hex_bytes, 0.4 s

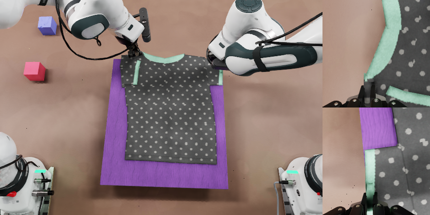R 229 915 505, 0 100 0, -100 0 10, 12. L -104 909 566, 22 97 2, 11 0 -99, 12. Camera 1032, -1 94 34, 100 1 0

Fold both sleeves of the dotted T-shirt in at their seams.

800800800800800800FFF800800800800800800FFF
